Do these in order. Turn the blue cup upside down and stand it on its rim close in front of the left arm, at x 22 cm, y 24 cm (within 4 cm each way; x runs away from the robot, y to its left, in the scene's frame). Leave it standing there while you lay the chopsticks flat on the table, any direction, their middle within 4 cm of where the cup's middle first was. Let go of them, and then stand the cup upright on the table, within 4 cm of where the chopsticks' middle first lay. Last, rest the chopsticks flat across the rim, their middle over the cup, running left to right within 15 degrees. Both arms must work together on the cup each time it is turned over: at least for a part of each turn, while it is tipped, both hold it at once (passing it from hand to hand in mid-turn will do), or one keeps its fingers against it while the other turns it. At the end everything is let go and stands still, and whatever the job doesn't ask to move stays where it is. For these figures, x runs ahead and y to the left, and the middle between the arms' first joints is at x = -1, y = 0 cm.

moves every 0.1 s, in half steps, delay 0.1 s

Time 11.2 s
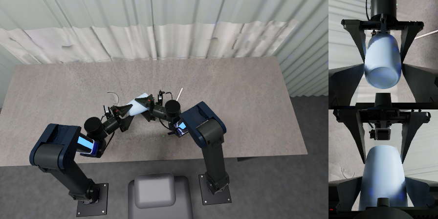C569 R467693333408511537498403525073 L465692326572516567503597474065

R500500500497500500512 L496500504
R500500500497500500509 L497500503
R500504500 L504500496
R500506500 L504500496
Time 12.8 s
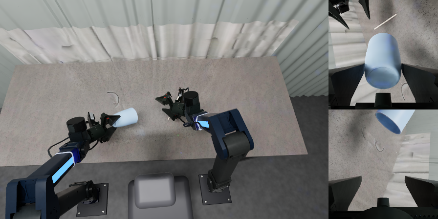C569 R495704338422548540461413529083 L447698313559556558465583456065

R555560535498506451500 L446544450477506544490
R553564536497506449460 L446546450479506542490
R552562538497506449460 L447546451479506542490
R548562537497506452465 L450546454479508542490
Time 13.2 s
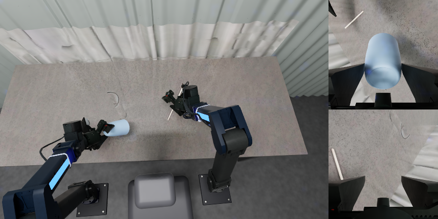C569 R504713345441569542439428532059 L437707304543577548444564448065

R546560535495506451484 L454544459479506542490
R539554532495506451494 L460542467479506542490
R533546526497504449500 L467538471476506543490
R529542518497506449500 L473534476476504543490
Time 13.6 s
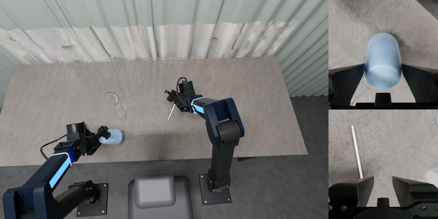C569 R510723353464583542422449535035 L429715297523591535428540443065

R528536514497506449500 L476528482479504542490
R525530511495506451500 L479524487479502542490
R525526508495508451500 L482520490479502542490
R524524506497508449500 L485516492485500532490
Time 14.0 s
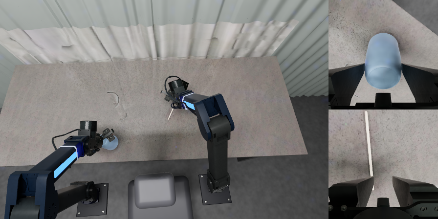C569 R513728356490591541411474538035 L427721295500598522418513444065

R523522501495508448500 L487514491491498519490
R520514499496506465500 L490508494495496509490
R520512499497506482500 L493506496498496506490
R519514503499504489500 L494510498
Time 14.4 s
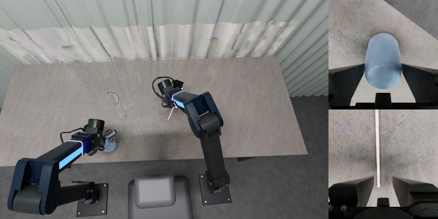C569 R514731356513591540408496539035 L425723294491598517417502444065

R514516505499504492500 L494512498
R511518502500504494500 L494514495
R509510502 L494508495499500504520
R509506502 L494504495499498504520
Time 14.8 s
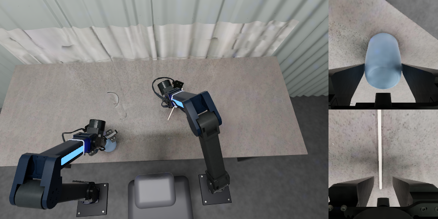C569 R515733357515591539408498540035 L425725294490598517417502444065

R509502502 L495502493497498503515
R509502502 L495500493
R510504501 L495500493
R507502501 L494500492
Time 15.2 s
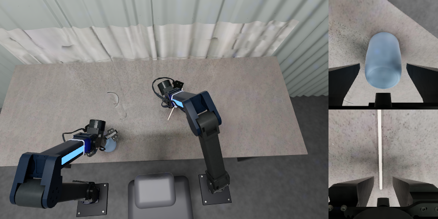C569 R515734357515591539409498540035 L425726294490598518417502444083

R506502500 L495500493
L498500496
hold
hold
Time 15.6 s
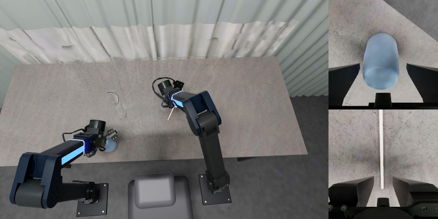C569 R516734357517590539409499541035 L425726294489598517418500443083

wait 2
R500520500 L499482501
R500538503 L499464501
R500548503 L499454501
R499546504503498500500 L498454496
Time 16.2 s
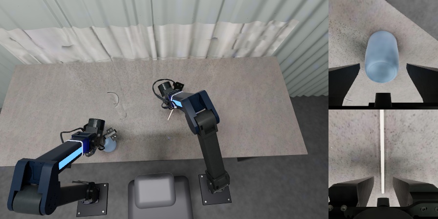C569 R516739357517591538409500541035 L425722294489598517418501443083

R497536503 L500456494
R497528503 L498458496
R497512503500498500465 L500476497
R497502503500498500465 L500490497
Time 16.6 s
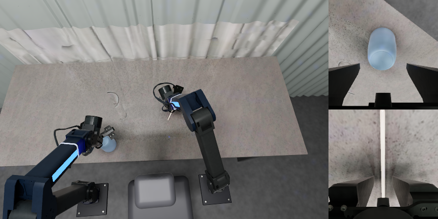C569 R517745357518590540409500541027 L425714294489598517418501443083

R494502500499498501480
R496502499499498501495
R496502499499498501495
R496502499499498501495
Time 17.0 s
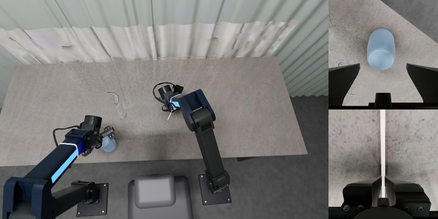C569 R517746357518590540409500541005 L425713293489598516418500443083

R497484497
R497470497
R497462497
R497464503
R500472500
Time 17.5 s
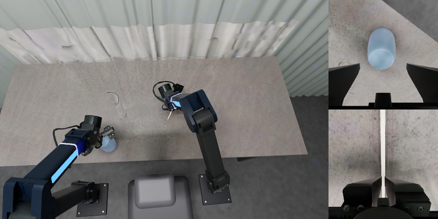C569 R517742357517590539409500541005 L425713294489598516418500443083

R500474500
R499474501
R497476500
R497478500
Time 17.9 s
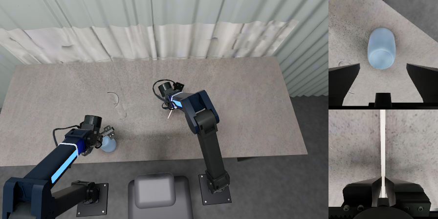C569 R517738357517590539409500541005 L425713294489598516418500443083

R499476501
R497482503
R497486503
R497490503
